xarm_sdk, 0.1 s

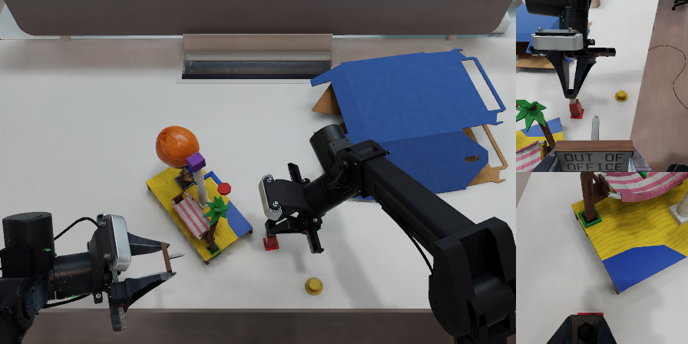R 382 -11 76, -14 69 -71, 98 20 0, 20. L 261 155 205, 29 -91 -30, -95 -30 -3, 43. Camera -3 10 867, 53 1 -85, 1 -100 -1
right.set_servo_cartesian([381.6, -11.0, 76.3, 179.8, -44.6, 101.7])
right.set_gripper_position(188)
left.set_servo_cartesian([261.1, 154.5, 205.0, -174.3, -72.2, -78.0])
left.set_gripper_position(419)

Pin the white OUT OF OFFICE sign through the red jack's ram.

right.set_servo_cartesian([370.7, -11.2, 105.1, 179.9, -44.5, 101.6])
right.set_gripper_position(0)
left.set_servo_cartesian([261.3, 154.7, 204.9, -174.4, -72.2, -77.9])
left.set_gripper_position(0)
